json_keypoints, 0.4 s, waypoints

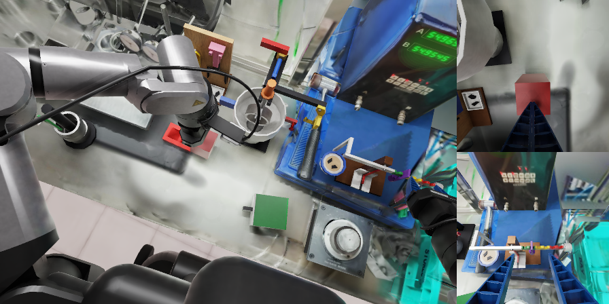R 386 -332 296, 70 0 -71, 1 -100 0, 49. L 382 144 137, 0 -15 -99, -100 9 -1, 0. Camera 159 44 882, 26 3 -96, 33 -94 6
{"right": {"points": [301.7, -332.6, 381.5, 386.0, -297.7, 296.2, 386.4, -366.9, 296.3]}, "left": {"points": [382.5, 161.6, 255.3, 371.9, 145.1, 136.4, 391.8, 143.3, 136.6]}}

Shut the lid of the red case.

{"right": {"points": [301.8, -332.6, 381.5, 386.0, -297.5, 296.2, 386.4, -367.4, 296.3]}, "left": {"points": [383.8, 187.6, 258.5, 372.8, 171.3, 139.7, 392.7, 169.5, 139.8]}}
